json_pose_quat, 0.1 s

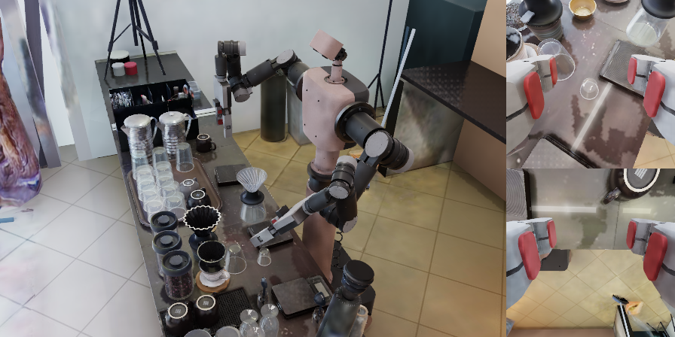R 330 -438 143, -2 -3 -100, -1 -100 3, 104. L 416 326 144, 32 -56 -77, -87 -50 -1, 106. Camera 883 1471 1266, -29 -77 -56, -94 35 0
{"right": {"position": [0.330, -0.438, 0.143], "rotation": [0.015, 1.000, -0.005, -0.009], "gripper": 0.104}, "left": {"position": [0.416, 0.326, 0.144], "rotation": [0.169, 0.812, -0.472, 0.298], "gripper": 0.106}}

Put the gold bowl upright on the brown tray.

{"right": {"position": [0.331, -0.435, 0.142], "rotation": [0.013, 1.000, -0.004, -0.008]}, "left": {"position": [0.416, 0.326, 0.145]}}
